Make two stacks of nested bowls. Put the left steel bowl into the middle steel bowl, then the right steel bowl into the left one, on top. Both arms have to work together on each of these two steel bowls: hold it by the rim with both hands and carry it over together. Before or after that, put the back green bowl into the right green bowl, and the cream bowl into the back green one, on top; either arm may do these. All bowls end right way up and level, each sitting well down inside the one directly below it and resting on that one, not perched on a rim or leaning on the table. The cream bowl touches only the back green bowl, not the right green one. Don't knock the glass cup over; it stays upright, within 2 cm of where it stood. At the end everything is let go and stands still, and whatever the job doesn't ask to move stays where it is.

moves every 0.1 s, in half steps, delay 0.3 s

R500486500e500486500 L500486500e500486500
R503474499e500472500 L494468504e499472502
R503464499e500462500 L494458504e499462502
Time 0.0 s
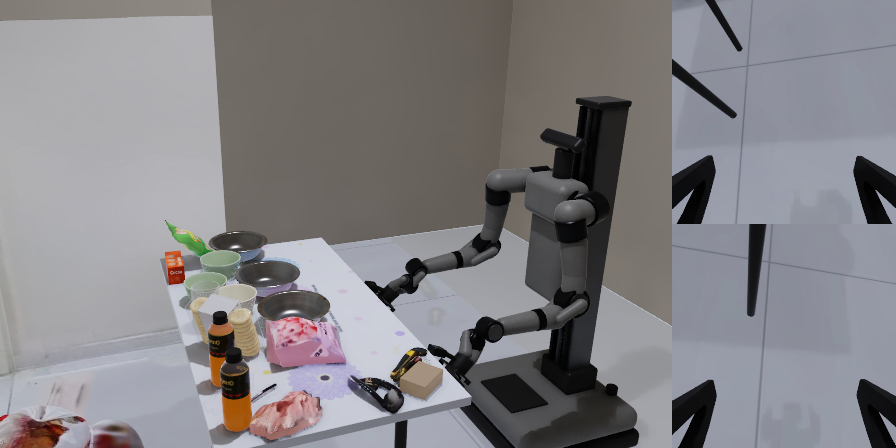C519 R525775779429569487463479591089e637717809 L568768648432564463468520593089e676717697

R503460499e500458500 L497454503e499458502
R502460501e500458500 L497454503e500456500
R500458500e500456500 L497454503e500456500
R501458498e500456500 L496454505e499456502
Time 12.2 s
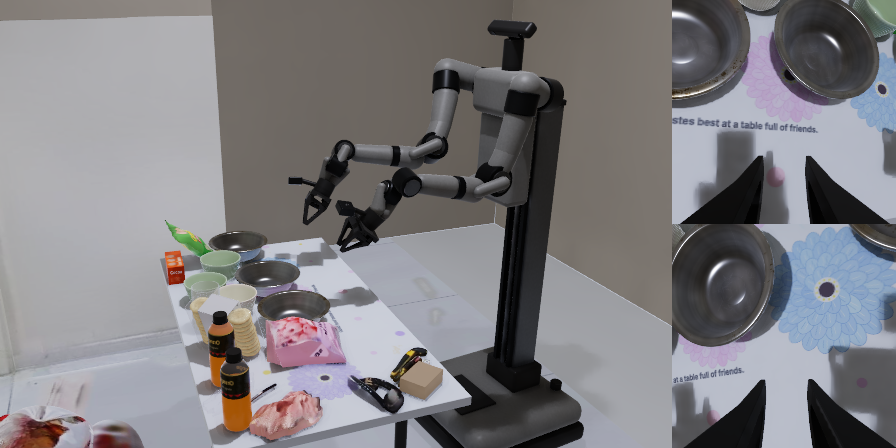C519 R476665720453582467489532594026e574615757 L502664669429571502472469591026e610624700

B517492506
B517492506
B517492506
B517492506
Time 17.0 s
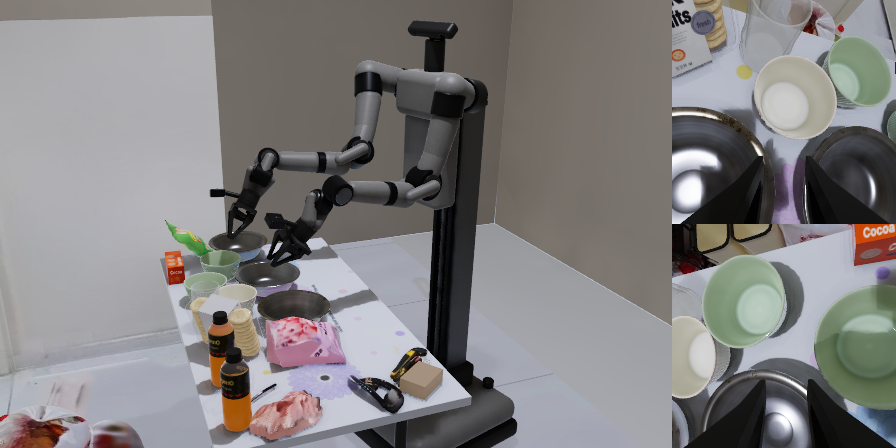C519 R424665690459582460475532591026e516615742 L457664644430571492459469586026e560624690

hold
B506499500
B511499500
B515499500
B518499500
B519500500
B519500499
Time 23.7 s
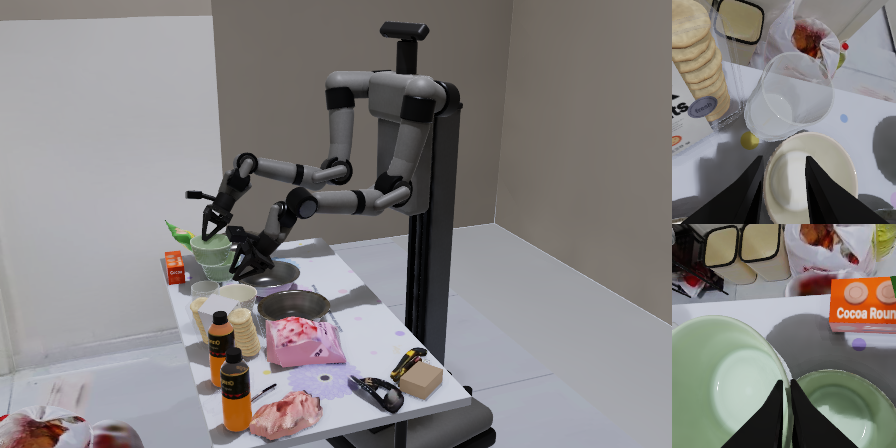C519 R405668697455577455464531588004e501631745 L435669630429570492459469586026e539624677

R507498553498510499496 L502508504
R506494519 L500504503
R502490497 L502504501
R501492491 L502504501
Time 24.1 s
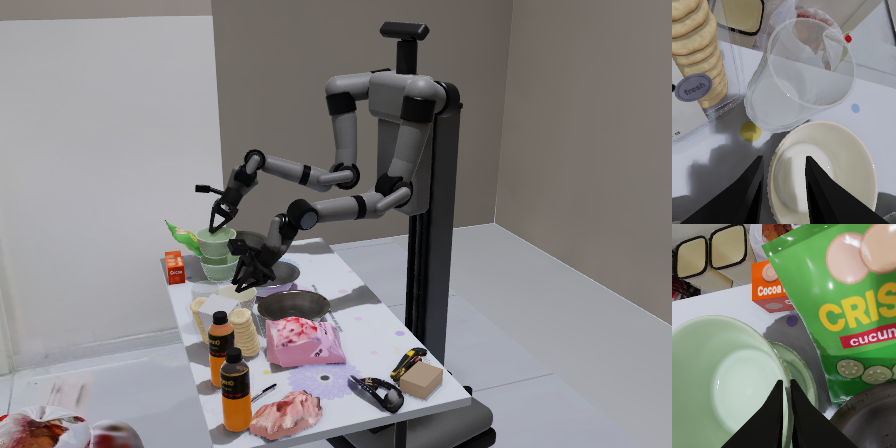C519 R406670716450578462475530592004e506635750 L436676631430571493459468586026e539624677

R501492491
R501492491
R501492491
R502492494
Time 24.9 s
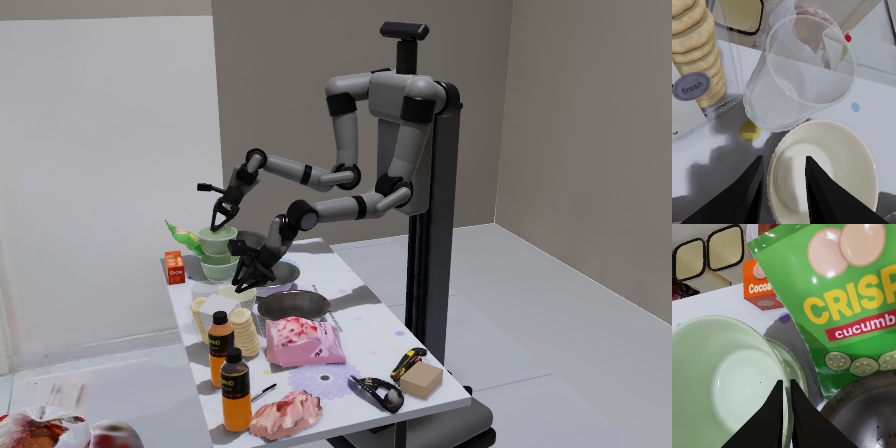C519 R407670717450578461476531592004e507636751 L436676632430571493459468586026e539625677

hold
R497514493501484498496 L502518501
R495530487501468498496 L503536500
R492546494507466497496 L504550505
R492548501508470499496 L498546506503498500500
R492538501504480501496 L494538508
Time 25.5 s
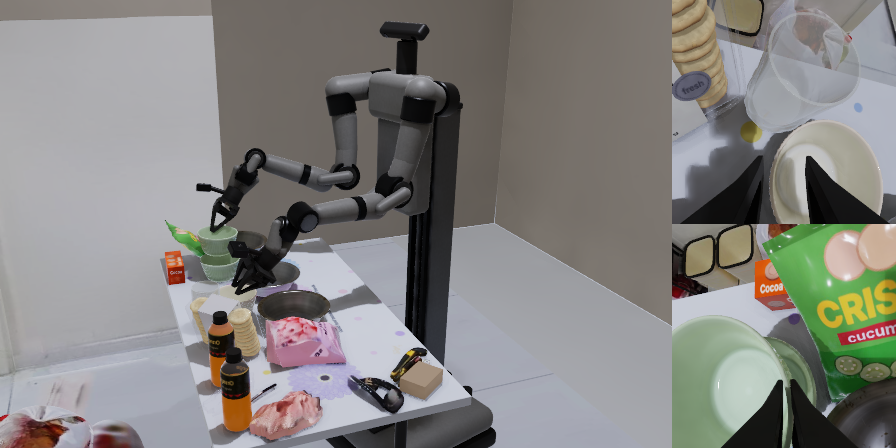C519 R407670715454577456470533589004e506636753 L436679631430571493460469586026e539625677

R493534503502490501496 L489524509
R497536505 L487500501
R500536503 L493494500
R499520504 L496492499499500502474
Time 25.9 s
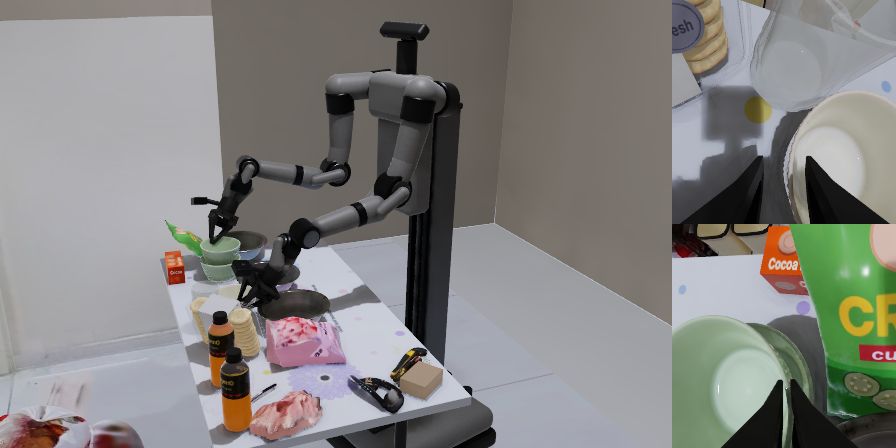C519 R406679714463579450454531583004e499635763 L437690633431572493459468585026e538624678

R500510507 L496492499499500502474
R498506506 L497494498500500500488
R500506507 L498494499500500500495
R498504506 L498496499500500500495
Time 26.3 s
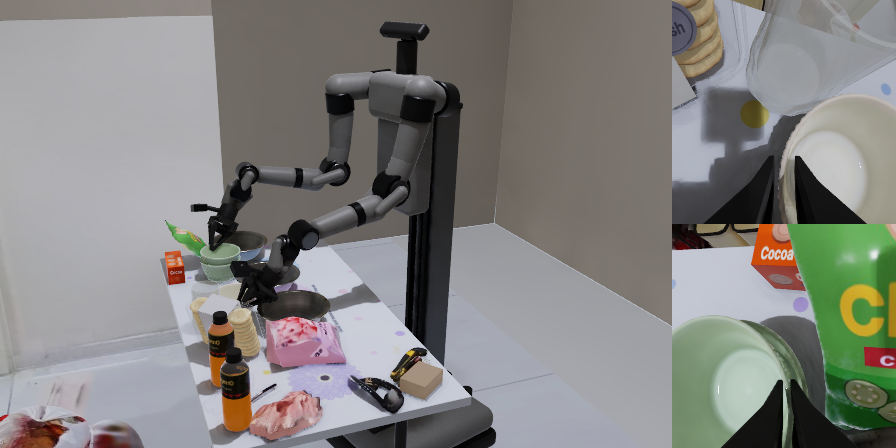C519 R406684713464579450454532583004e499635764 L437691633430571493459468585013e537624678

R499504504 L500498500500500500495
R502500501501500498514
R501496498500500500510
R501494498500500500508
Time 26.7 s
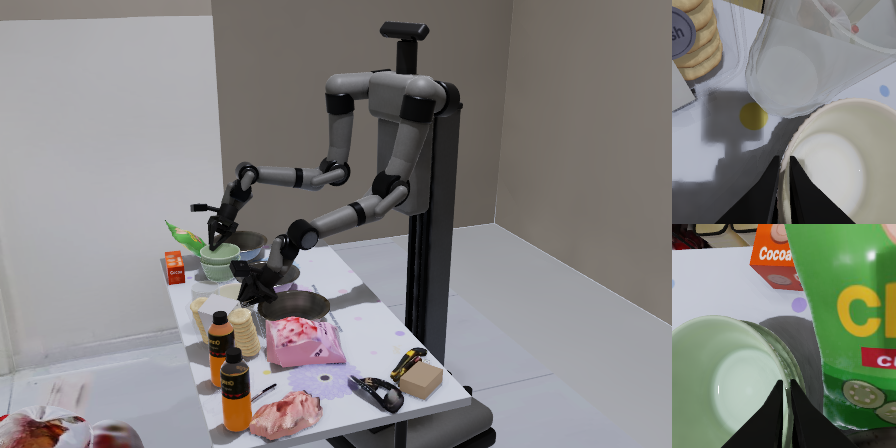C519 R406684713464579450454531583004e499635764 L436690633430571493459468585006e537624678

hold
hold
hold
hold
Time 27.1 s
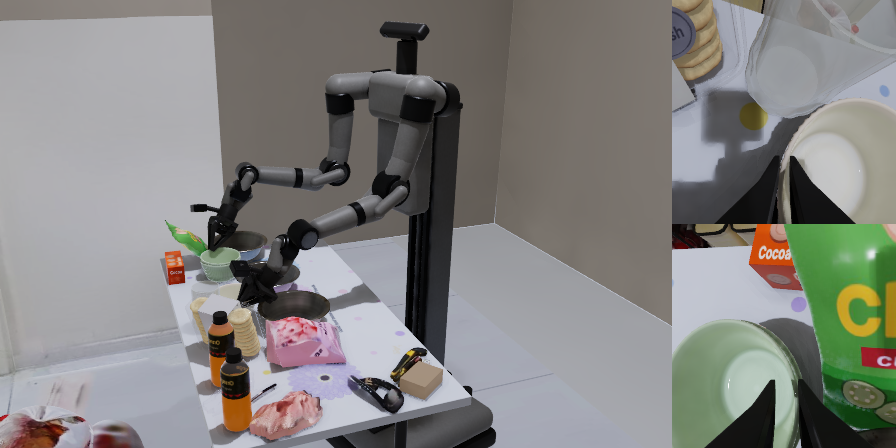C519 R406684713464579450454531583014e499635764 L436690633430571493459468586006e537624678

hold
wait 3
R498482506 L506476502
R495466511 L510454502
R503452517500498503500 L515436503
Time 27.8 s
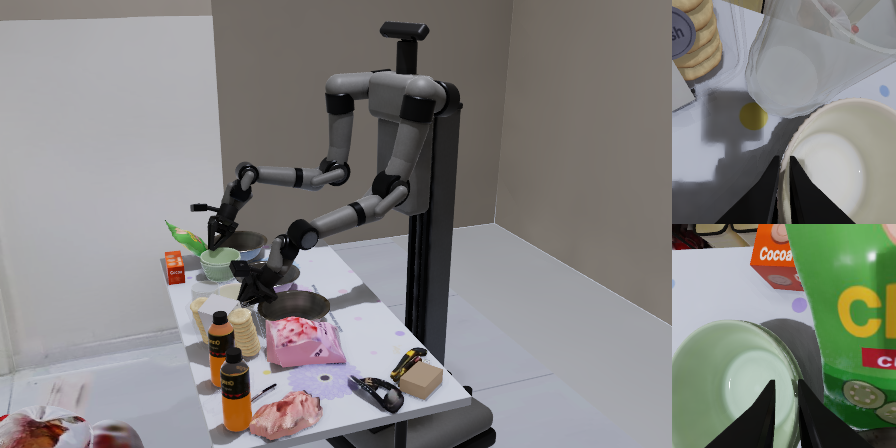C519 R406684713464579450453531583014e499635764 L436690633430571493459468586006e537624678

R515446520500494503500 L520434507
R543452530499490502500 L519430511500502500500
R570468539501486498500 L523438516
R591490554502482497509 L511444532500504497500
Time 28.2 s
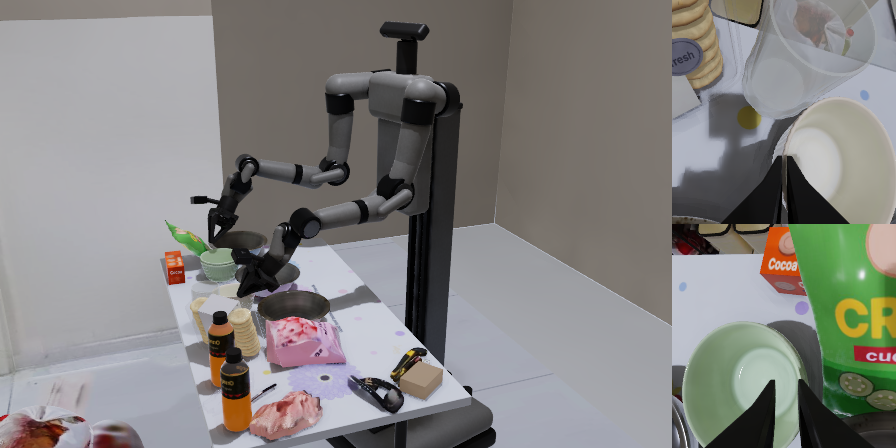C519 R406675714464578450452530582014e499635766 L438680634430571493459468586001e541627679

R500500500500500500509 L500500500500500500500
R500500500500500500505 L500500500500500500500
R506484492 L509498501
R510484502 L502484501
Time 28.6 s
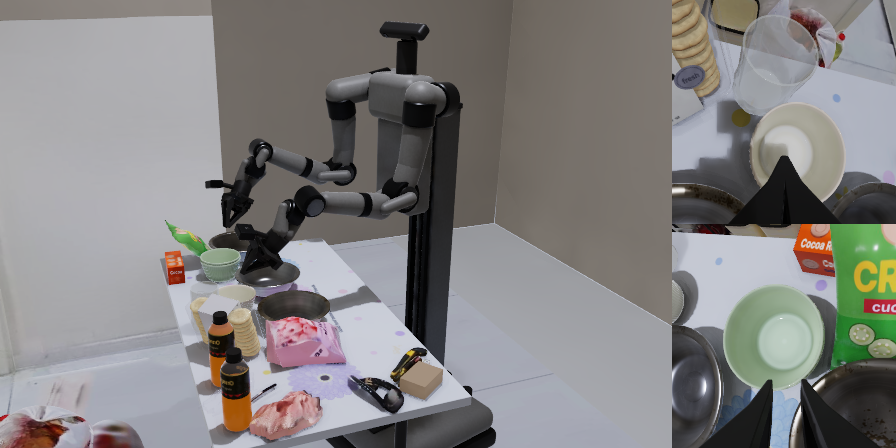C519 R417668720468578446444531577019e504638776 L439667636429570493461469587000e544629680

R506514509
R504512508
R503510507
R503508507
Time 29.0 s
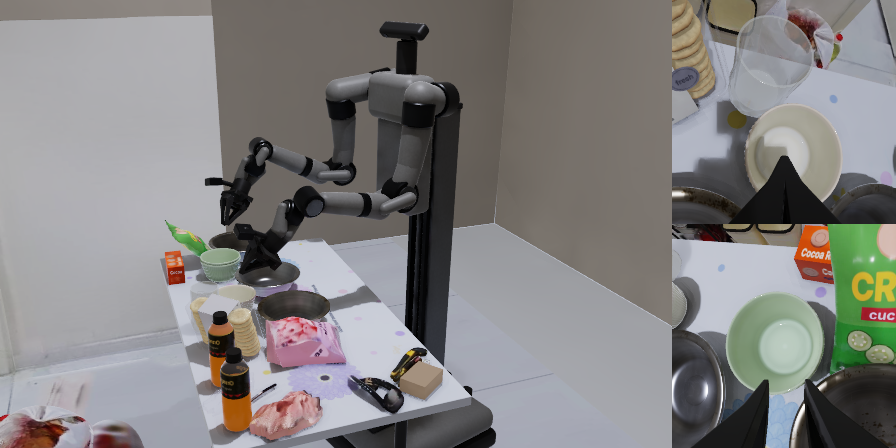C519 R416665719466576445443530576022e504638776 L439668637429570494461468586000e543629680

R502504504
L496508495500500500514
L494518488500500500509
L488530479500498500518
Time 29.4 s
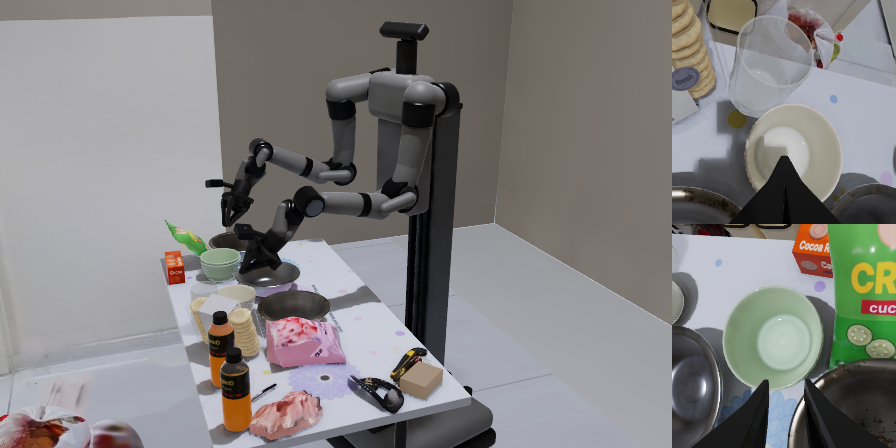C519 R417667720467577445443531577022e504638776 L439668637429570494461468586000e543629680

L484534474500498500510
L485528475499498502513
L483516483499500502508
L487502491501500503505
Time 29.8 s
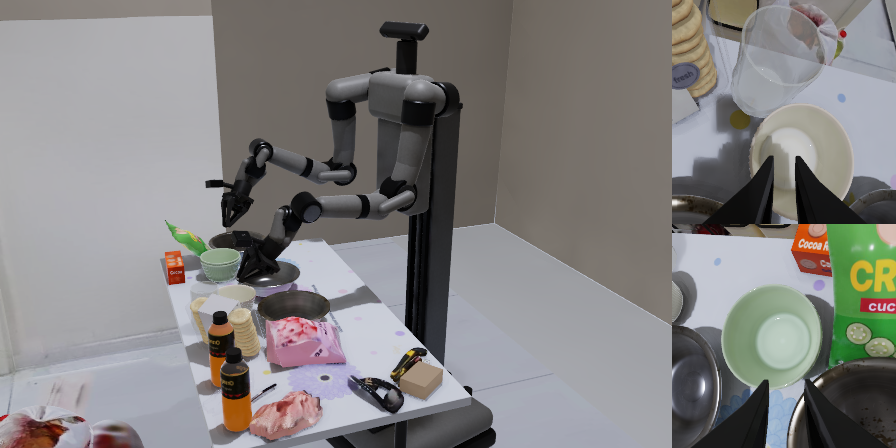C519 R417667720467577445444531577022e504638776 L438673635431572494460469586016e542627679

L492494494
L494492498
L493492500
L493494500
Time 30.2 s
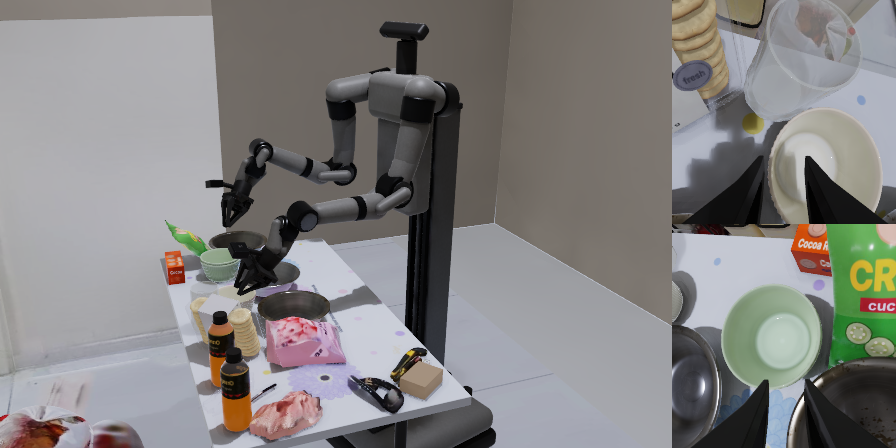C519 R417667720467577445444531577022e504638776 L437678632432573493459469586025e539625677

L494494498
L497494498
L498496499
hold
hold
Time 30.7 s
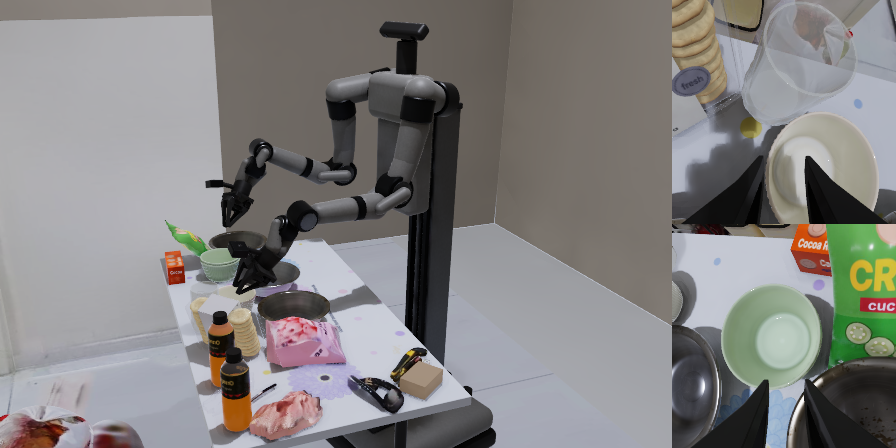C519 R417667720467577445444531577022e504638776 L436677632431572493459469586026e539624677

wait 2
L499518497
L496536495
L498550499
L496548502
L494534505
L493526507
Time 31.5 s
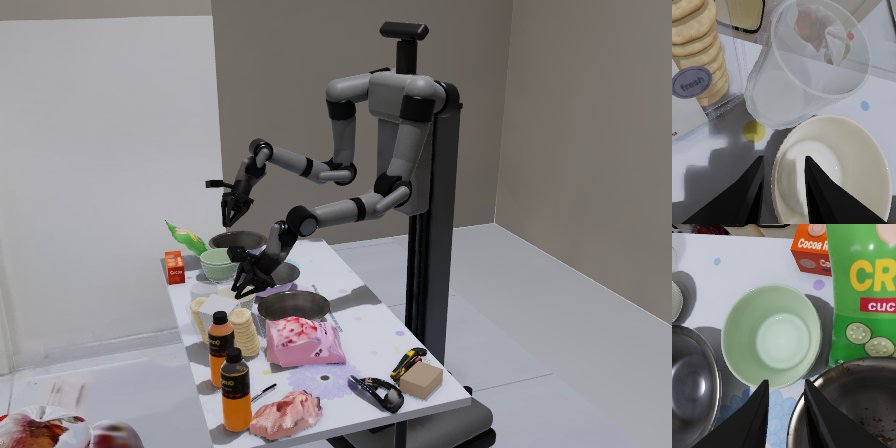C519 R417667720467577445444531577022e504638776 L436682631430571493459469586026e538624677

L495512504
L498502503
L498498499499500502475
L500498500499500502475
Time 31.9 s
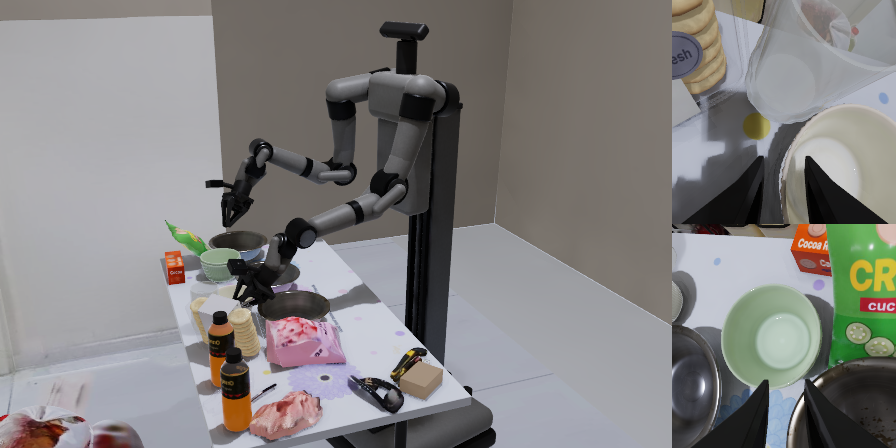C519 R417667720467577445444531577022e504638776 L435689632430571493459469586026e536622677

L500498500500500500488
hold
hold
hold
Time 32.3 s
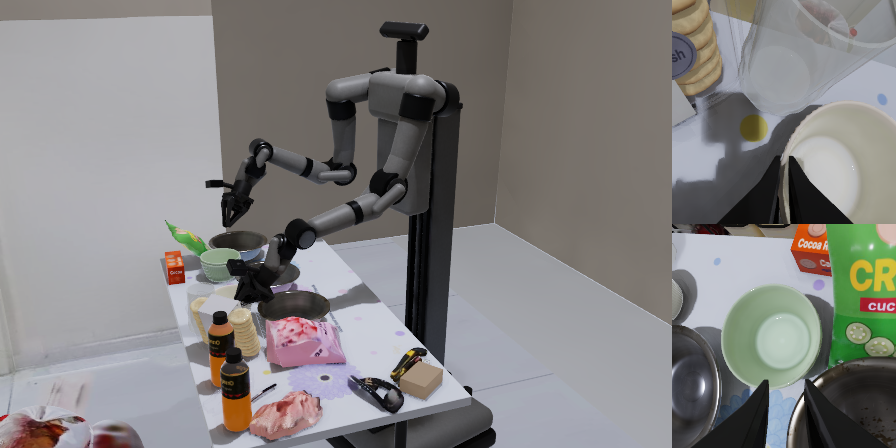C519 R417667720467577445444531577022e504638776 L434689632429571493460468586005e535622677

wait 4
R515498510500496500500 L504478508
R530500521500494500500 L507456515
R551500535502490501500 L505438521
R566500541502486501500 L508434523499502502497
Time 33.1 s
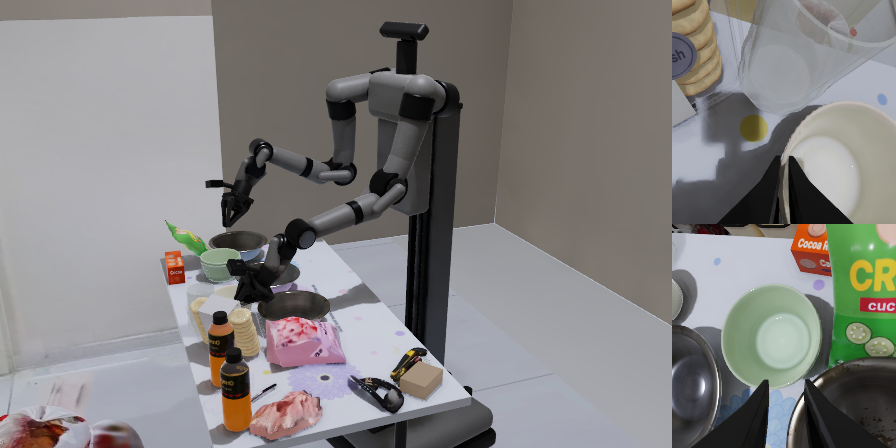C519 R417667720468577445443531576022e505638777 L435689632430571493460469586005e536622677

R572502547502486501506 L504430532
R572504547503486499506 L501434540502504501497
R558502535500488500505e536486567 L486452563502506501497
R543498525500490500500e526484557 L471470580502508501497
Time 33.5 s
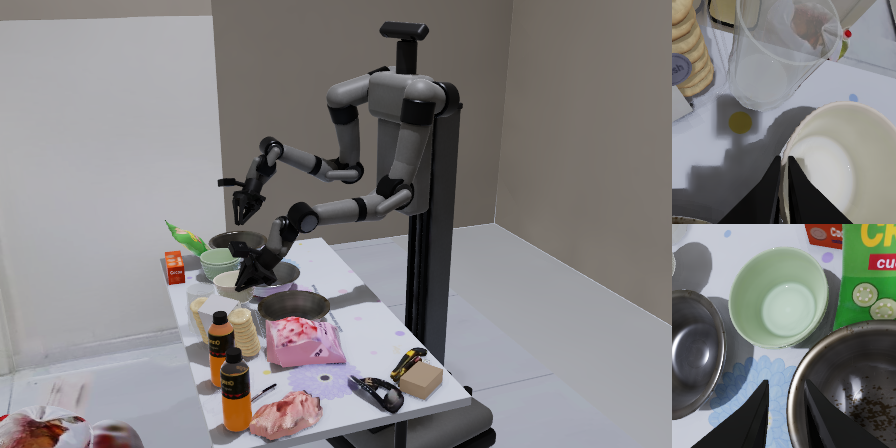C519 R428668727471577443438531572023e512639786 L436677636430571492460470586004e540627680

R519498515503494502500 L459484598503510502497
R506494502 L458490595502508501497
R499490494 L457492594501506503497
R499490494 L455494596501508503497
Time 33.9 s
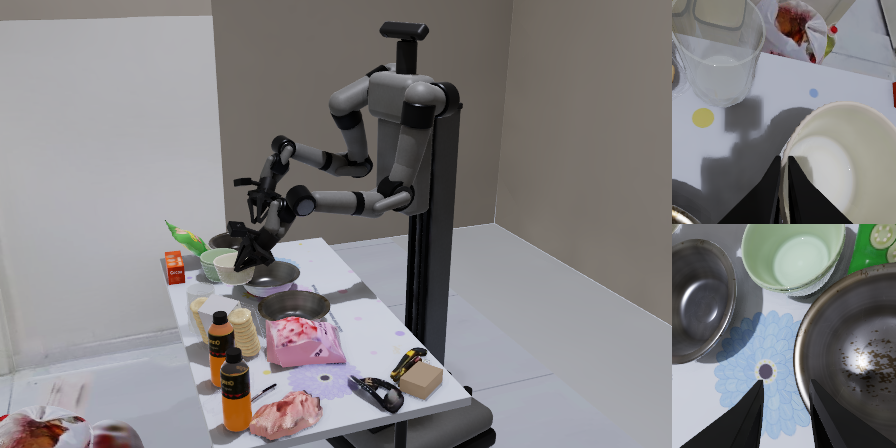C519 R438669734477578441434532568029e519637797 L433670649430572496464470588004e540629684

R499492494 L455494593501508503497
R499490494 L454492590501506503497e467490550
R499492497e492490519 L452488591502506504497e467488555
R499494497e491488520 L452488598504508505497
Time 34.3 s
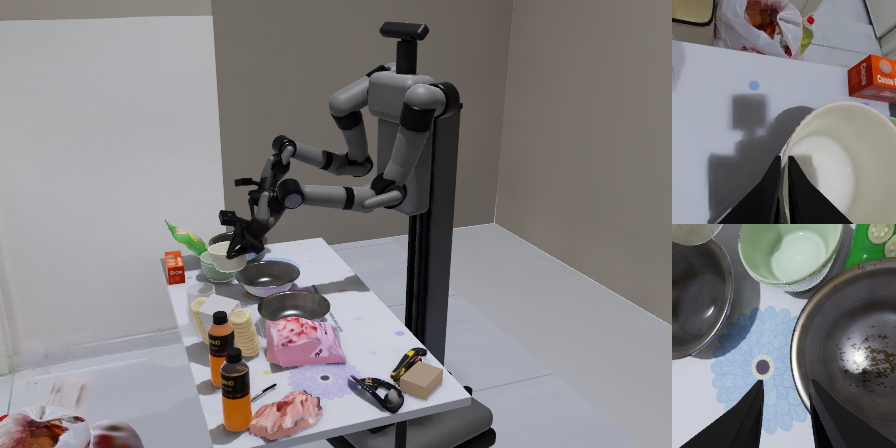C519 R438669735477578442433531568029e519637799 L425670668430572500469470590004e536629692

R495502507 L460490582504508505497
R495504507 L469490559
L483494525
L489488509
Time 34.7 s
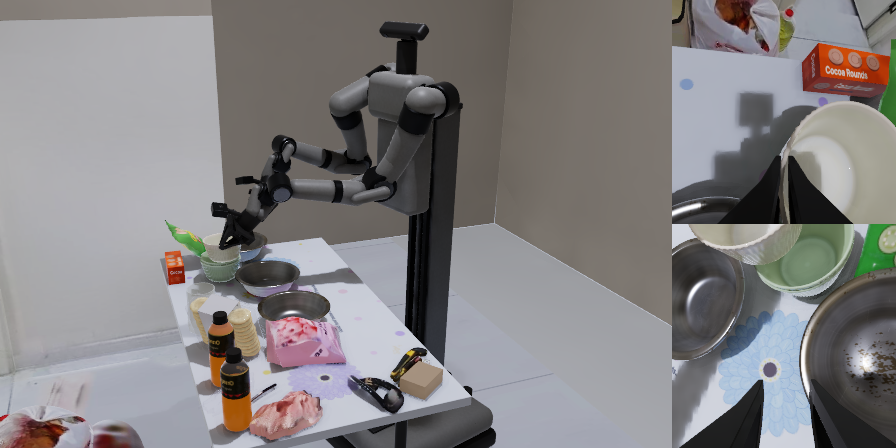C519 R439668733477577441432531566029e518636801 L417670686430572504474469592004e530627700

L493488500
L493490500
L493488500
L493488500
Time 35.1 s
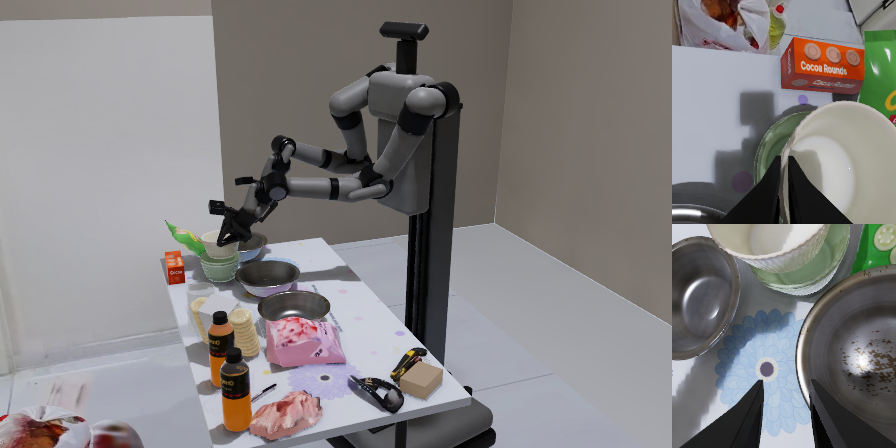C519 R439668734477577441432531567029e518636801 L415671692431572505475469592004e528626702

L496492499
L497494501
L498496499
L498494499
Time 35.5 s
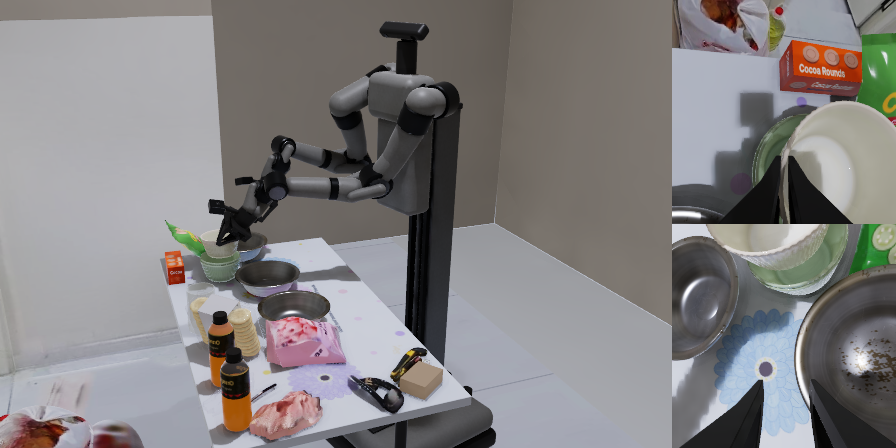C519 R439668734477577441432531567029e518636801 L415670692430571505475469592004e528626702

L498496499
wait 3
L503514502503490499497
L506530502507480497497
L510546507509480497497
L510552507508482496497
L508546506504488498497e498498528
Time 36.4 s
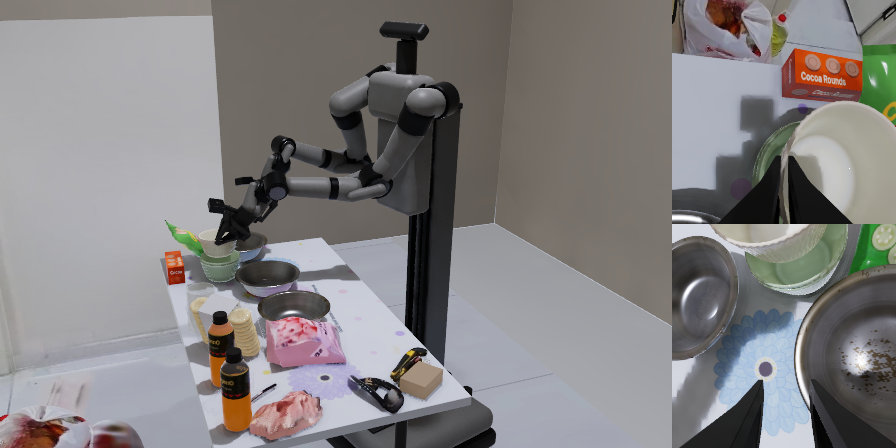C519 R439668734477577441432531567029e518636801 L414669691429570503473469591004e528626703

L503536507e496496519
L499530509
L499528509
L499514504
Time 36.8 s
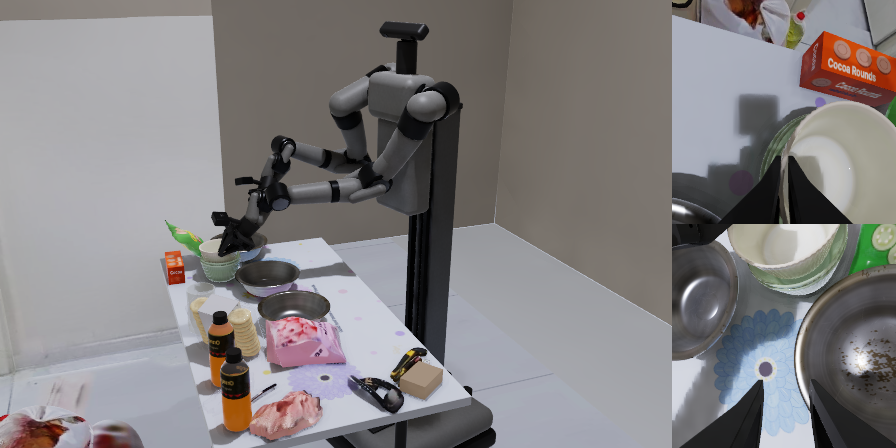C519 R439668734477577441432531567029e518636801 L416679691430571496460466585004e528626709

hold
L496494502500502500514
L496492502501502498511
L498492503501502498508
